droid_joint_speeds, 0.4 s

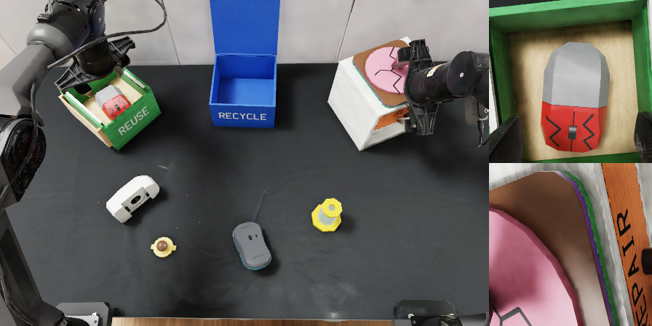R joints 0 100 -65 6 28 78, 436 -296 138, 52 7 -85, -84 -11 -52, 100. L joints -7 124 -106 16 66 -57, 484 309 134, 21 24 -95, 71 -71 -2, 67. Camera -1 -5 718, 44 3 -90, 0 -100 -3

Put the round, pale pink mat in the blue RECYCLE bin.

[-0.05, -0.09, 0.14, 0.06, -0.04, -0.10, 0.00, 0.00, 0.00, 0.00, 0.00, 0.00, 0.00, 0.32]
